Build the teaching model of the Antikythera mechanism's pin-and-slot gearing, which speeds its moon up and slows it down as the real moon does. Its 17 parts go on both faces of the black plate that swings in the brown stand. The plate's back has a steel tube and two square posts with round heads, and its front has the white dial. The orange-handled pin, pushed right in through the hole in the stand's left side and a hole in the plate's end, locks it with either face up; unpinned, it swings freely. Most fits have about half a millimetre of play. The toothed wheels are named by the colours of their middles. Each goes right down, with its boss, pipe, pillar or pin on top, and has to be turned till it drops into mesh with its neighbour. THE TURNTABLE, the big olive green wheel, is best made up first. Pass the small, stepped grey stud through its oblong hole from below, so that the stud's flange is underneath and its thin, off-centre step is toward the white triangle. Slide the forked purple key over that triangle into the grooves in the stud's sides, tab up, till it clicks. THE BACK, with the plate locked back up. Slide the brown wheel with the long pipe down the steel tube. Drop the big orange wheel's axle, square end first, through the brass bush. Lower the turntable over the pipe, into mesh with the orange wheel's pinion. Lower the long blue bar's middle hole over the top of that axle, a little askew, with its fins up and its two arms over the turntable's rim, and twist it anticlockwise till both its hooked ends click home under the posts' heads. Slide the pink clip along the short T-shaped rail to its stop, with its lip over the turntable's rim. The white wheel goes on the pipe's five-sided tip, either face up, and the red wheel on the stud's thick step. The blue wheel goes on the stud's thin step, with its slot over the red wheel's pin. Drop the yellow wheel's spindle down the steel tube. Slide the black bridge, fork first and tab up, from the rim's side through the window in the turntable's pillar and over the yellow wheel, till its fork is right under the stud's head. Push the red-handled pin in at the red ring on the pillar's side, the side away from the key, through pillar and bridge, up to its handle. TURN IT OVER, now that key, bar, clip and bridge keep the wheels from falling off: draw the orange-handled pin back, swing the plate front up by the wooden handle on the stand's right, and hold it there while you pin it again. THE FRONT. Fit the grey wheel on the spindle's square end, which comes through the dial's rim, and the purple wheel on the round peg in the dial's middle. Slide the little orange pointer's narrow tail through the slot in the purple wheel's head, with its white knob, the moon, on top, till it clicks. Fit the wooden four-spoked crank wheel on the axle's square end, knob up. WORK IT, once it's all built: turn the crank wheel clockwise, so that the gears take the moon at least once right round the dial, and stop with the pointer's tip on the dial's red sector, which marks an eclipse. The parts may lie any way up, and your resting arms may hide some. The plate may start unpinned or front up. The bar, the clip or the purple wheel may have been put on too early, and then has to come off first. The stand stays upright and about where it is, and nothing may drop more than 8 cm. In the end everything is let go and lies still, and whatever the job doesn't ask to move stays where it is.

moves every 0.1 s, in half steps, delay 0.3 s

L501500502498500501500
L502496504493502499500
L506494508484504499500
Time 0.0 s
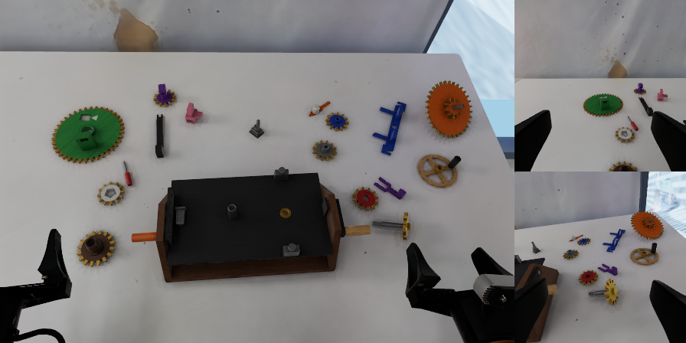C558 R574632299495527596599516500100 L422620298485511598599508514100

L510486517475506499500
L516480525469510499500
L521478534462512498500
L528482544457516498500
L532486553455518499500
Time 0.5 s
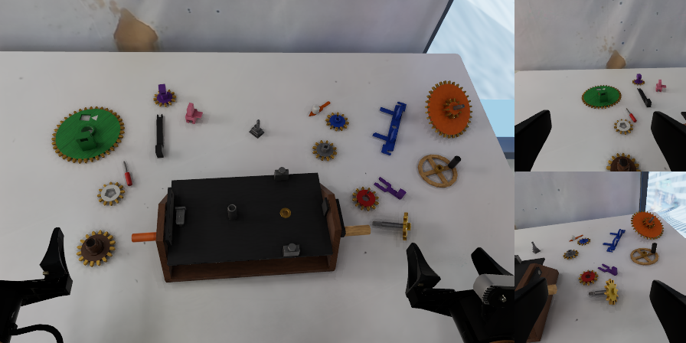C558 R574632299495527596599516500100 L423620300487524596599509511100

L537492560454522497500
L543498566455524495500
L548504568457528494500
L548508568461526492500
L546512564467524491500
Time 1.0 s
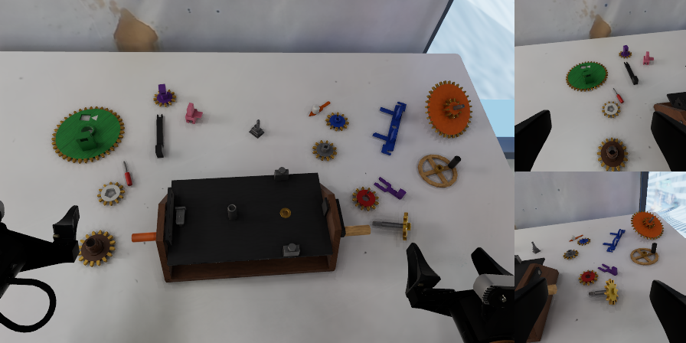C558 R574632299495527596599516500100 L429619310499555584599510495100

L542514555472520493500
L537512545479518492500
L528506531486512493500
L519500517494508496500
L511494510
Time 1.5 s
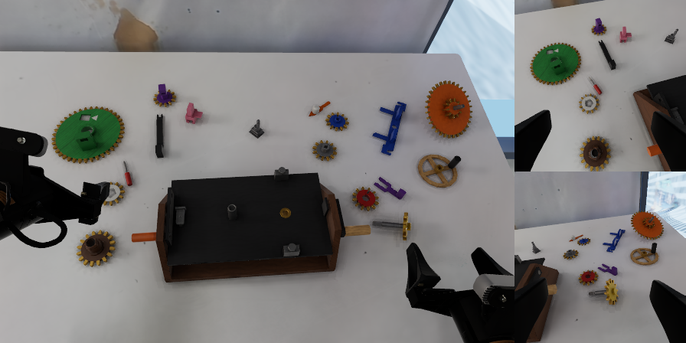C558 R574632299495527596599516500100 L437623322513574566598503478100

L509494505
L507492506
L507494506
L507492506
L506494504
L504496503
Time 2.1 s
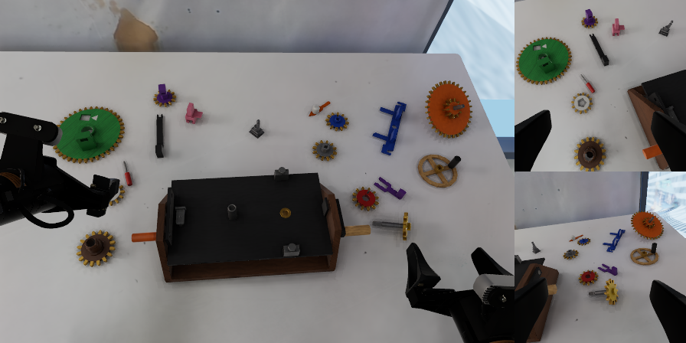C558 R574632299495527596599516500100 L438624324515576563597501475100

hold
hold
hold
hold
R500498500
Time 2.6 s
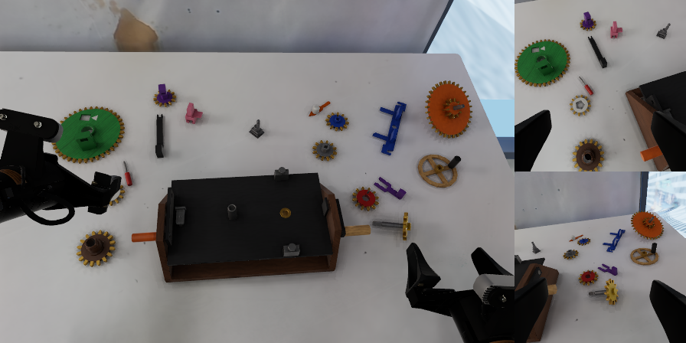C558 R574632299495527596599516500100 L439623324516576563597500475100

R498494501494500496500
R497486504488498493500
R495474509479496488500
R494466516474494483500
R492464526469490481500
R489466536467488482500
R487468548465484483500
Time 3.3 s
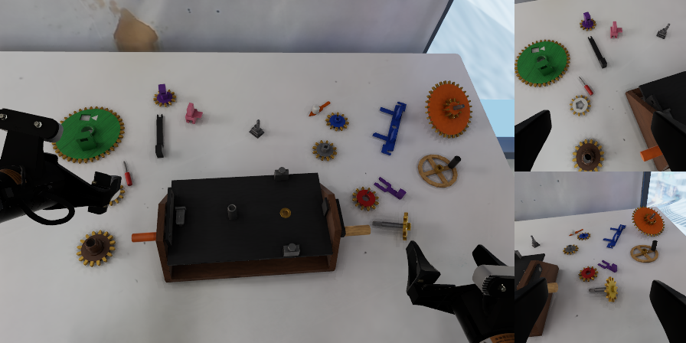C558 R574629300495537593599511501100 L439623324516576563597500475100

R485472558464480484500
R483478566464478486500
R481484571466476489500
R484492574470476492500
R485500571474476492500
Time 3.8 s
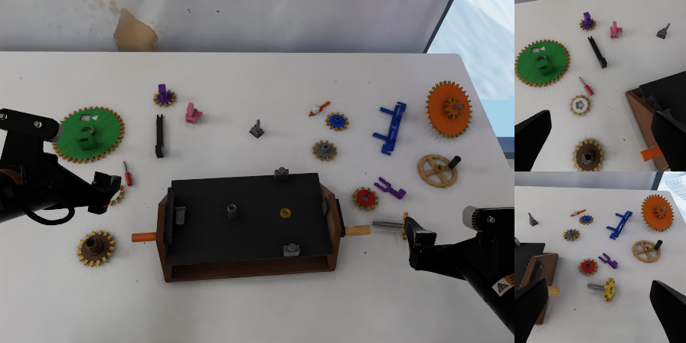C558 R571622310491559580600502510100 L439623324516576563597500475100

R488504563480480494500
R491506551483484497500
R496506533488490499500
R497504517494494501500
R499500507
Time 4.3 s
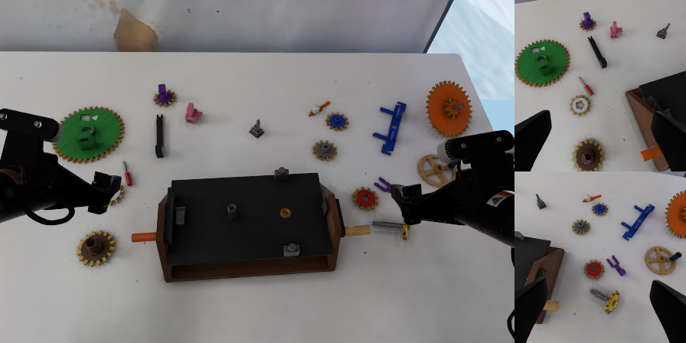C558 R568622324483573566597500524100 L439623324516576563597500475100

R500498504
R502500504
R502500504
R502500504
hold
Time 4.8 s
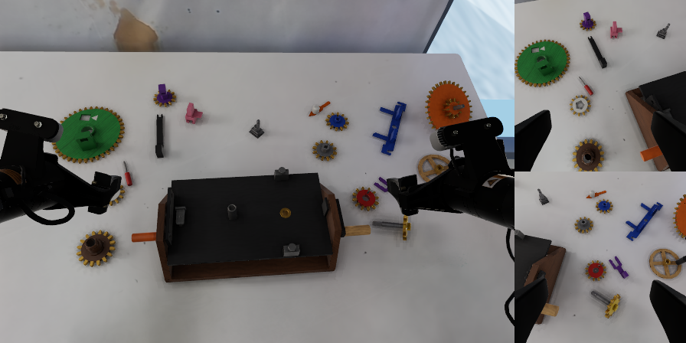C558 R568623325482575563596501527100 L439623324516576563597500475100

hold
hold
hold
L482508542490488498460
L465516585480476496460
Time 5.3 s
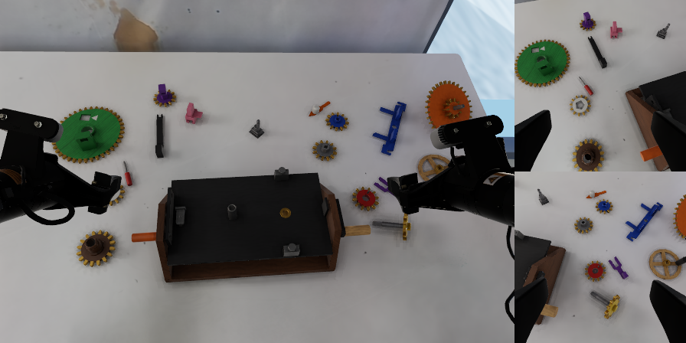C558 R568623326481575563596501527100 L439623324516576563597500475100

L449528613474466497466
L438544616472460498485
L433554611473460499495
L433562605475460499500
L434568594479462501500
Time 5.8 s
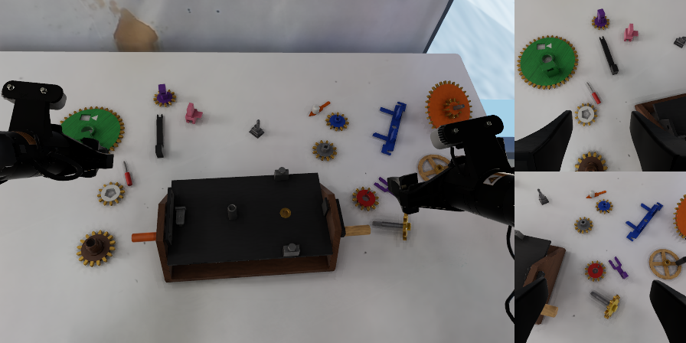C558 R568623326481575563596501527100 L433627341510583555599496489053

L435570582479464503500
L440568569482468504500
L444566560485470505500
L450558548488474503500
L454552539491478504500
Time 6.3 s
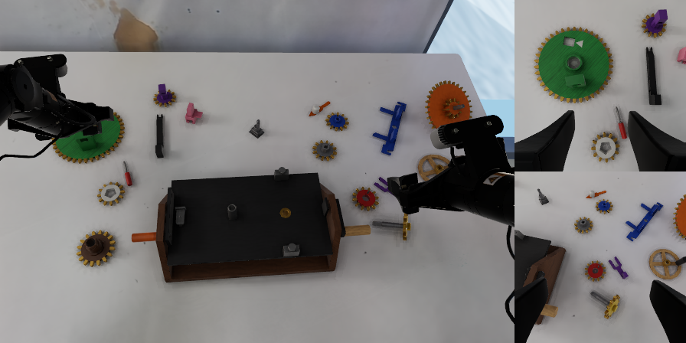C558 R568623326481575563596501527100 L421642361498591541599496516052

L465538528493484503500
L472526520495488504500
L482510509497492504500
L488500503
L491496500
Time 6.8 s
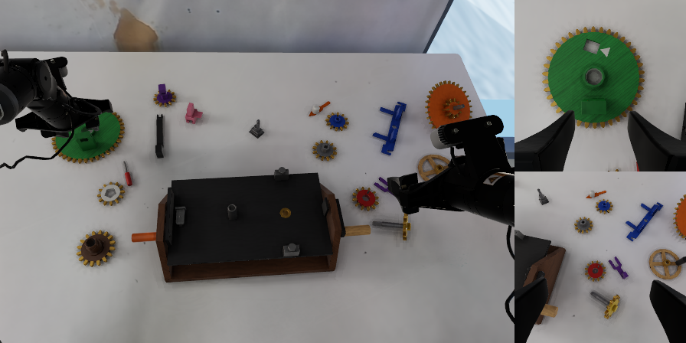C558 R568623326481575563596501527100 L414654370491594533595499530052

L491496500
L493496499
L492496497
L493496499
L496498500
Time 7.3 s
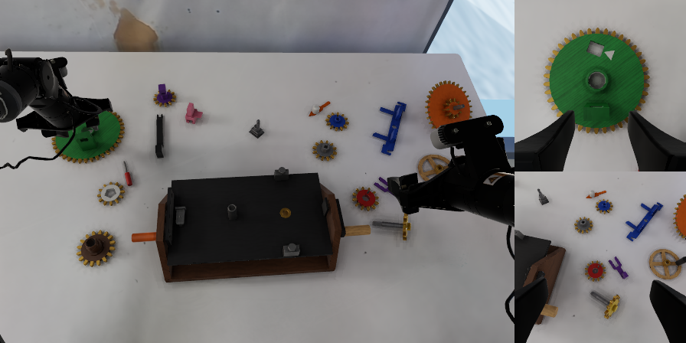C558 R568623326481575563596501527100 L413654370490594533595499531052

hold
hold
hold
L499518503
L495540504
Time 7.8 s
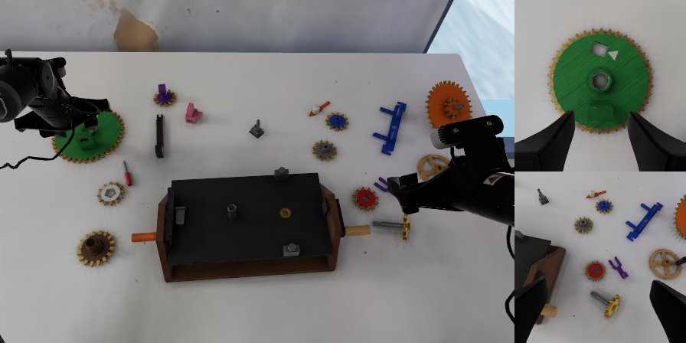C558 R568623326481575563596501527100 L413654370489594532595500531052

L496550506
L496558506498500501500
L497544504
L499528503
L501516502
L503510501
L502510499
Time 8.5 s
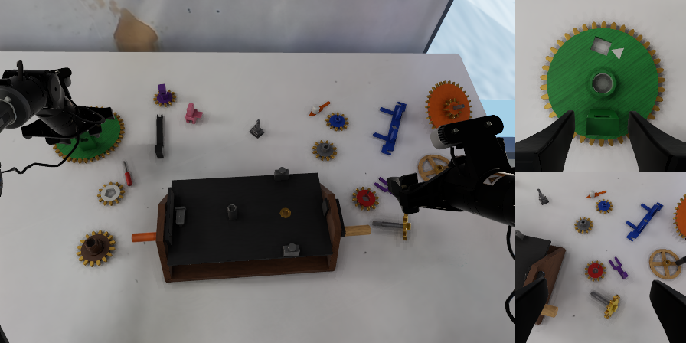C558 R568623326481575563596501527100 L412662371489594532595501532052

L502510499
L502510499500500500467
L502508499500500500467
L502506499500500500481
L502504499500500500490
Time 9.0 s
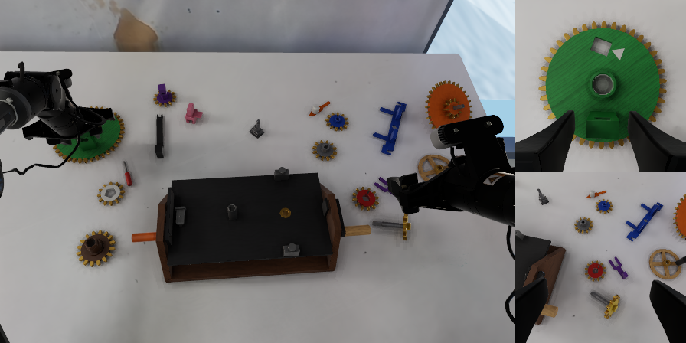C558 R568623326481575563596501527100 L412663371489594532595501532034

L502504499500500500490
L500504500500500500490
L499486498
L499468498
L501452497
L502438499
L502442504
L502448510
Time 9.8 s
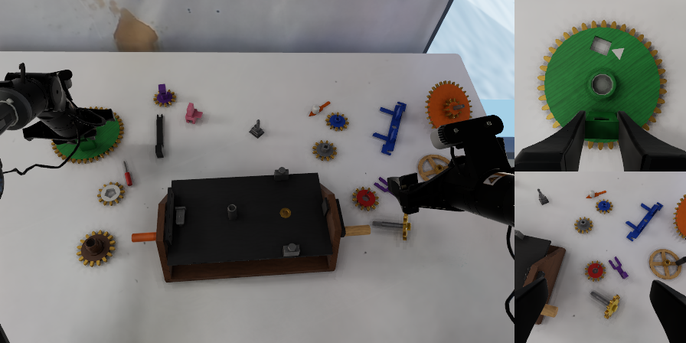C558 R568623326481575563596501527100 L412662370489594531595501532030

L502456513507502501490
L502462513507502501490
L502462513507502501490
L502462513507502501490
L501468511507502501490
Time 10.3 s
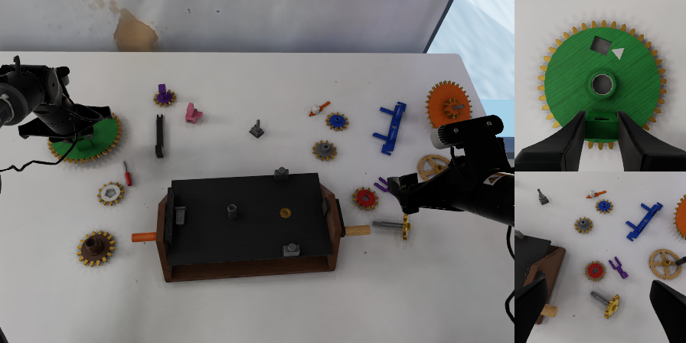C558 R568623326481575563596501527100 L412660369489595528595502533030

L501480506
L501492502
hold
hold
hold
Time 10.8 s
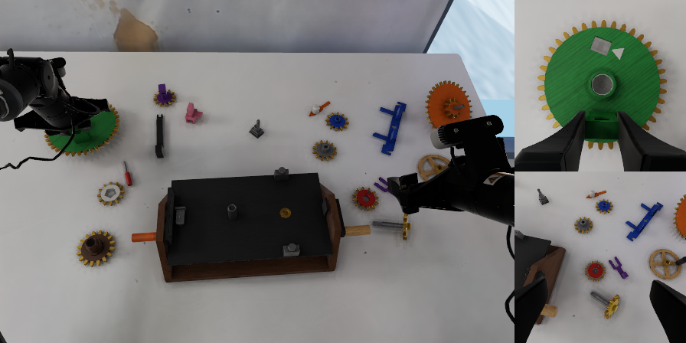C558 R568623326481575563596501527100 L411655371488594532595501532030

L545484512502510499490
L589470524504520500490
L625460529506528499490
L641456526508532498490
L641458517506532499490
L641464508504532500490
L642470501502532499490
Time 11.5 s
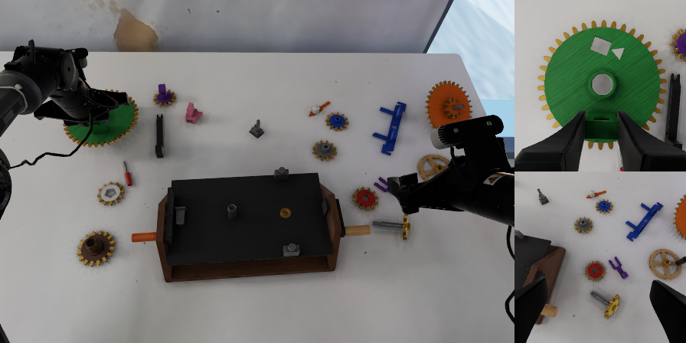C558 R568623326481575563596501527100 L430649375493593536599501517030

L643476494502532499490
L642486486500532500490
L641498480498532501490
L639508471494532501490
L637514466494532501490
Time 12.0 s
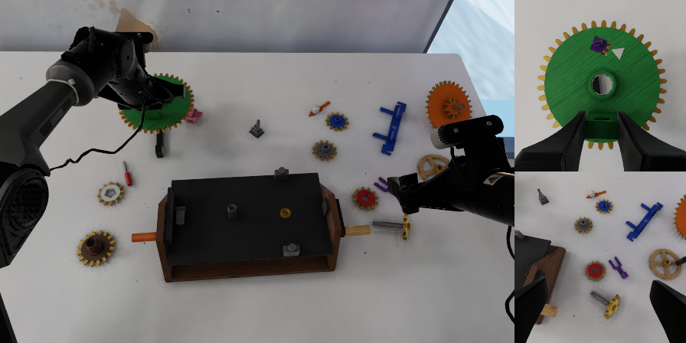C558 R568623326481575563596501527100 L460641376503592540600500493030

L621518465495528503490
L609518464495524503490
L596522463494522501490
L589522464494520501490
L563534474495514503490
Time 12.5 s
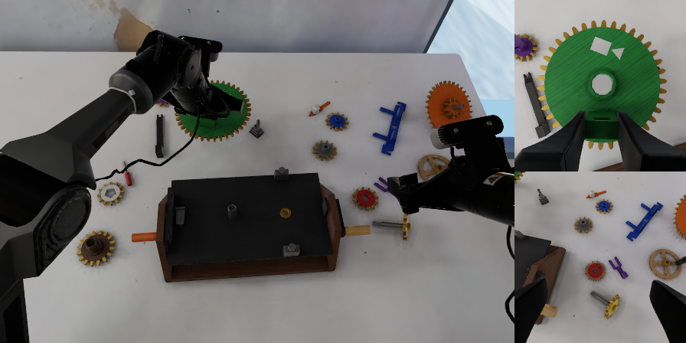C558 R568623326481575563596501527100 L484642370509593537597500474030

L542544482496510502490
L522542490
L512536497
L506526499
L506518499
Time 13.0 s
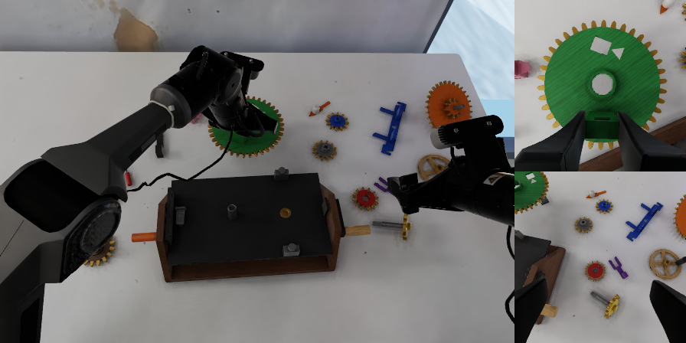C558 R568623326481575563596501527100 L496647364512594533593501464030

L506514499
L505514497
L504514498
L504514498
L504512498
L502508499
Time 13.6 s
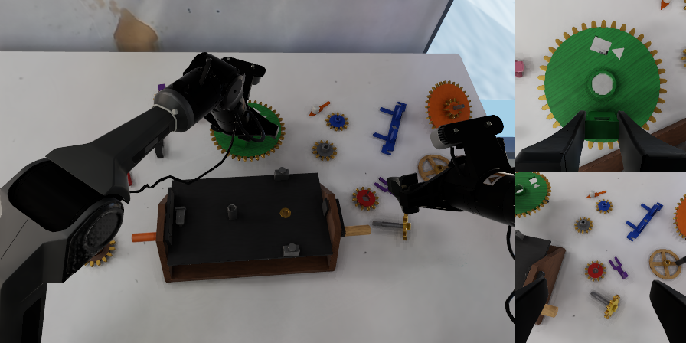C558 R568623326481575563596501527100 L497648364512594533593501464030

L502504499
hold
hold
hold
L500510496497502499490
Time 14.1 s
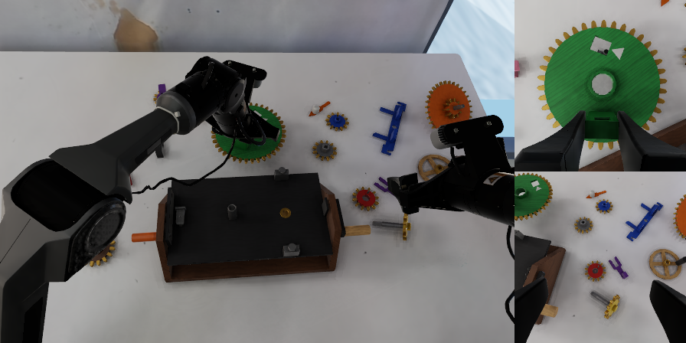C558 R568623326481575563596501527100 L497650364512594533593501464030

L500522491497506499490
L499530494
L498528496
L500520500
L499512503
L499512503
L499514503
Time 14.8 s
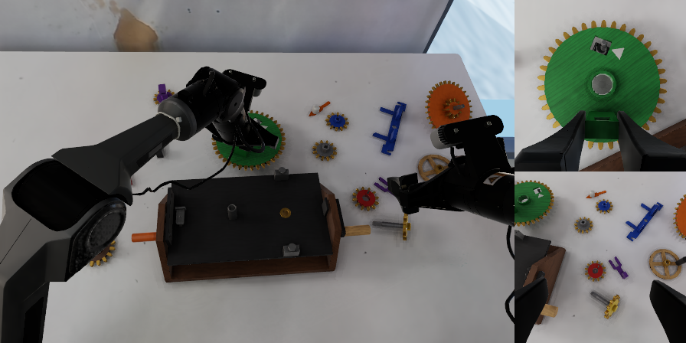C558 R568623326481575563596501527100 L497655363513594532593500462030

L499516503
L498518501
L498514501
L498508501
hold
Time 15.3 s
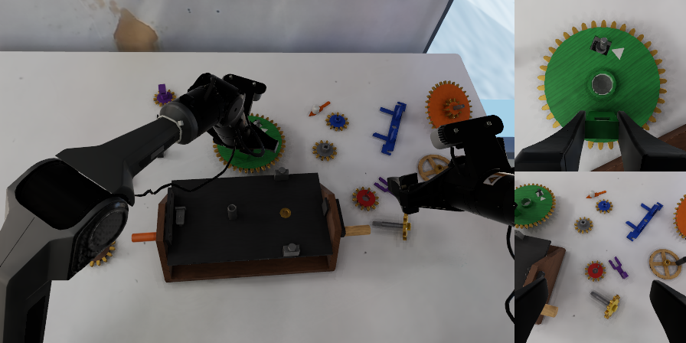C558 R568623326481575563596501527100 L497658363513594532592500462030

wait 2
L500504500
L501508502
L500512500
L500514500
L500514500
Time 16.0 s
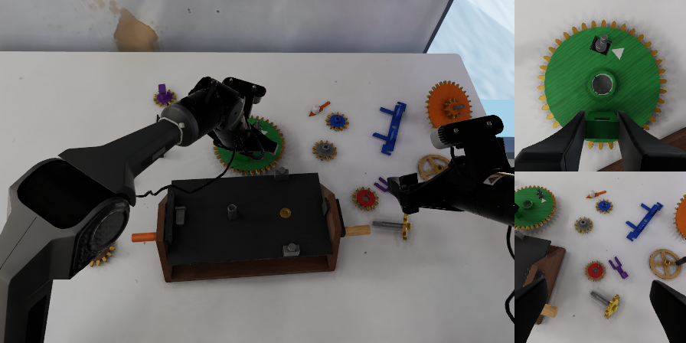C558 R568623326481575563596501527100 L497659363513594532592500462030

L500514500
L500510500
L500506500
hold
hold
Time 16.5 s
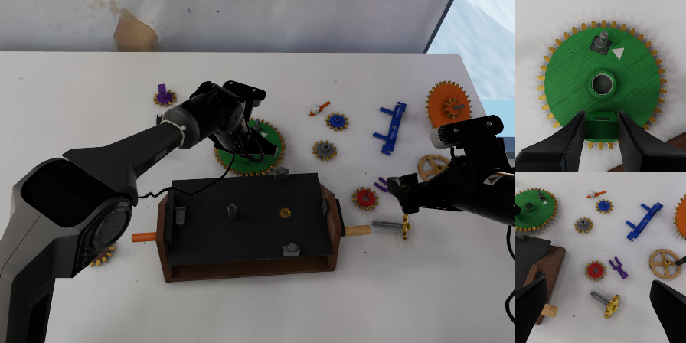C558 R568623326481575563596501527100 L497662363513594532592500462030

hold
L500504500
L501510502
L500510500
L500508500
L499504498
hold
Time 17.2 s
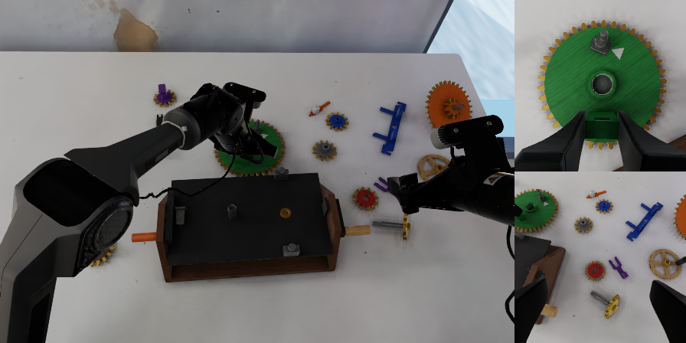C558 R568623326481575563596501527100 L497663363514594532592500461030

hold
L499504498
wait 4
L499502498498498501514
L499502498498500501512
L499502498498500501508
hold
hold
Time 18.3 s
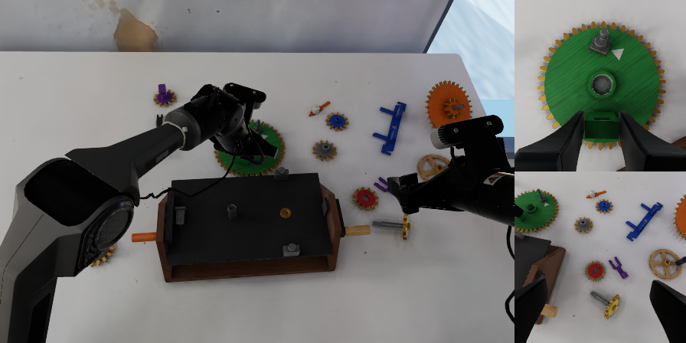C558 R568623326481575563596501527100 L497663363514594532592500461041

hold
L498486496
L497470495
L497458493
L497446493
L497456495
L498472496
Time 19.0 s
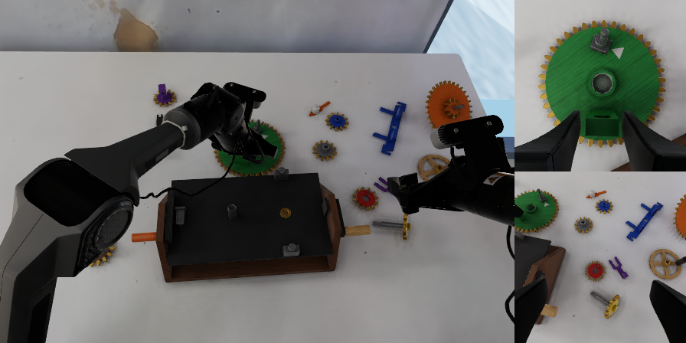C558 R568623326481575563596501527100 L497661363513594531592500462041

L499486498
L499492498
L499492498
L499492498
L500492500
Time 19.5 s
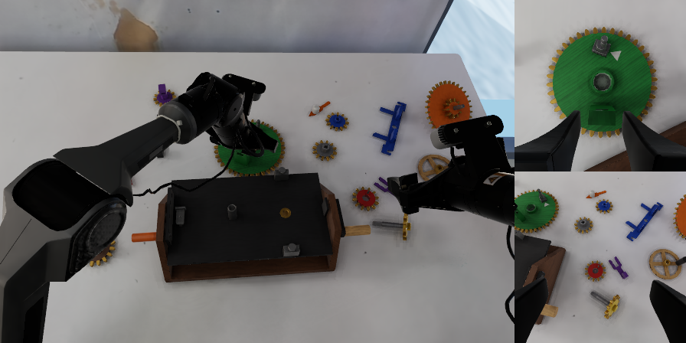C558 R568623326481575563596501527100 L497656362513594531592500462041

L500496500
hold
hold
hold
R512536525488482488460 L458478500501498497500
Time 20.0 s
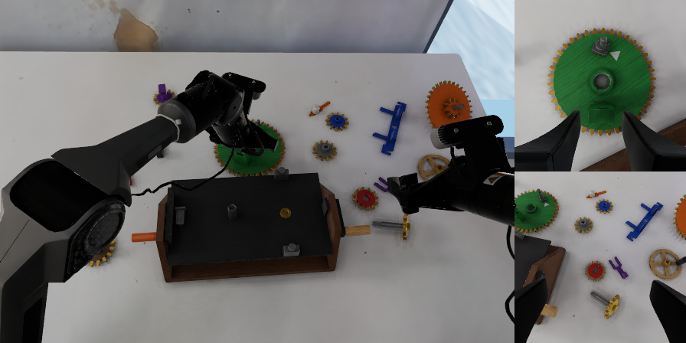C558 R568623326481575563596501527100 L497655362513594531592500462041

R527572552475466476460 L417456497500496496500
R536600562469452473460 L387442494500496496500
R540616561467446473464 L376440495502494495500
R538614548471446481477 L379446482502494495500
R535612541475448485492 L383452474502496495500
R528594526480456492500 L389456467504496494500
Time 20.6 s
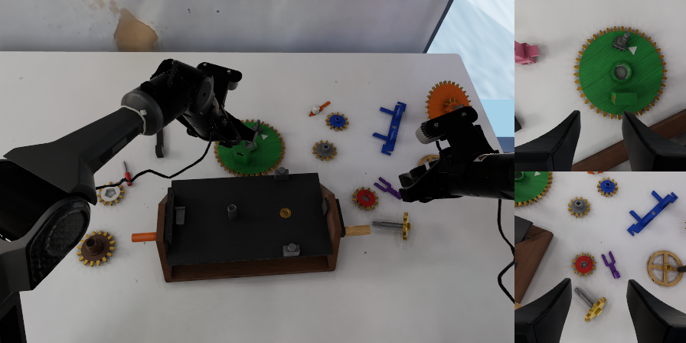C558 R574637335480587546588495547038 L482646361515593532593497463041

R522580518484462494500 L393458462504496494500
R514554511488474497500 L398462453506496493500
R507538506491482500500 L403462449506494495500
R503518501496490500500 L405466441508494494500
R501508497498494501500 L407468436511494495500
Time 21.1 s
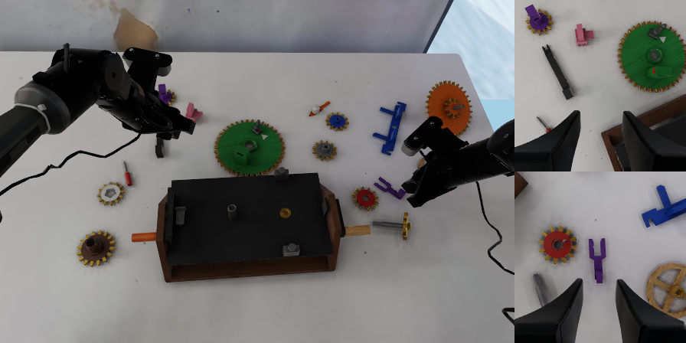C558 R580657342476593527571498571031 L459634354519592535594494467041

R498500496 L412472427511494495500
R498498496 L417476422514494496500
R496500497 L424482414516492497500
R496500497 L430486409519492498500
R496500497 L439494405520490499500
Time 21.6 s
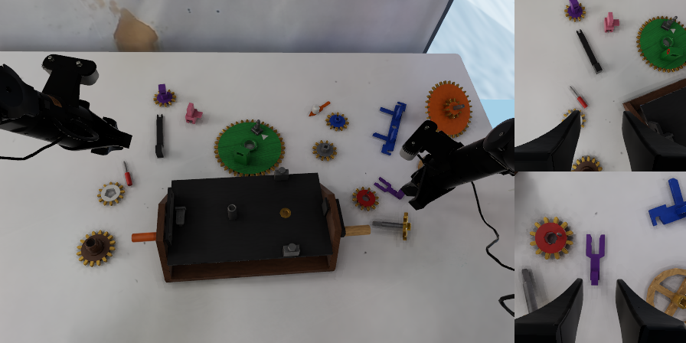C558 R581659342476594525568498574031 L439625340521588543595492470041

L446498404523488502500
L460506415524488504500
L469512426522490505500
L479514450515492504500
L485512465511494504500
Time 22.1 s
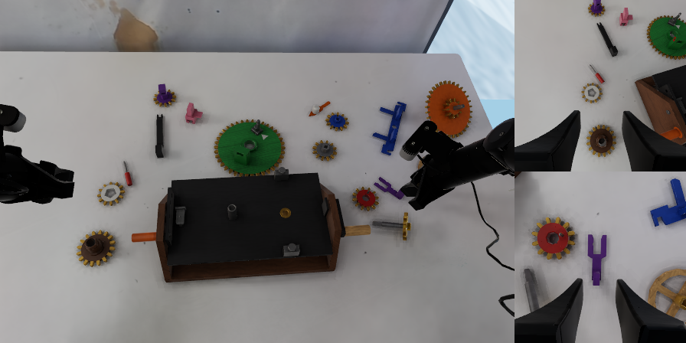C558 R581659342475594524567499574031 L427622320517580558597496477041

L491510482504496500500
L496508491
L500508496
L501510497
L501510497
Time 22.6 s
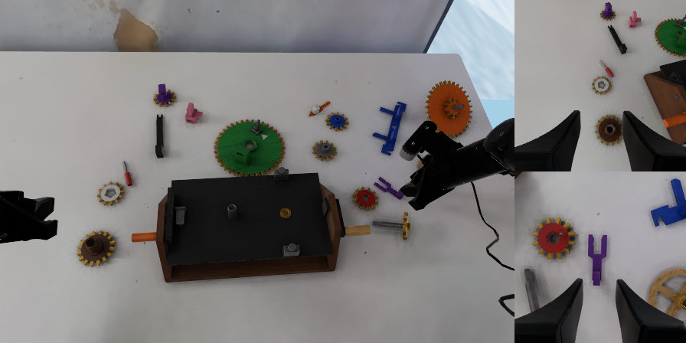C558 R581659342475594524567499574031 L424623313512575565598501480041

L501510497
L501508497
L502506499
L500506500
hold
